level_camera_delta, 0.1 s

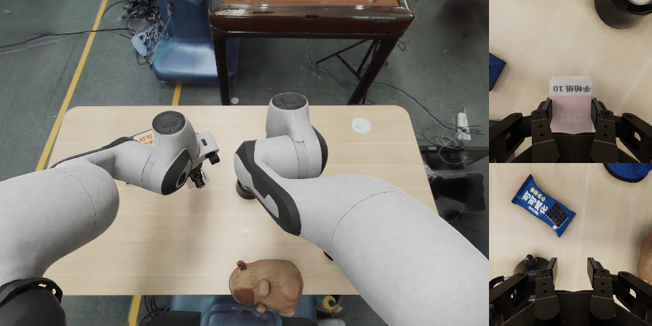R 94 746 244, 3 97 -23, 10 -23 -97, 38. L -160 800 295, 1 100 -1, 46 -1 -89, 44. Camera 892, 0 92 40, 100 1 0

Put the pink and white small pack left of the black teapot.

R500500500500500500499 L525522487501500500460
